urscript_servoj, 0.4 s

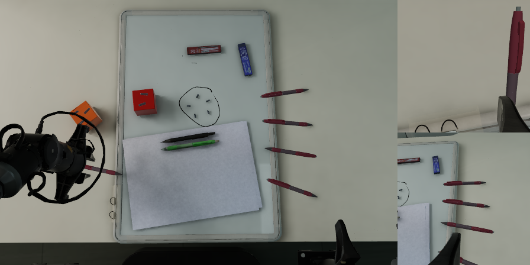R joints 4 0 -26 -3 60 4, 109 -306 272, 85 0 -52, -3 -100 -5, 100. L joints -11 100 -44 -9 35 -80, 254 223 69, -3 -11 -99, 96 -27 0, 29. Camera 164 -17 865, 19 -2 -98, -4 -100 1
servoj([0.0644, 0.0045, -0.4516, -0.0512, 1.0546, 0.0732]) # right
rq_move(0) # right
servoj([-0.1898, 1.7517, -0.7705, -0.1582, 0.6190, -1.3948]) # left
rq_move(180) # left

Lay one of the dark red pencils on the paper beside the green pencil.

servoj([-0.1954, 1.7635, -0.7720, -0.1638, 0.6126, -1.4043]) # left
rq_move(182) # left
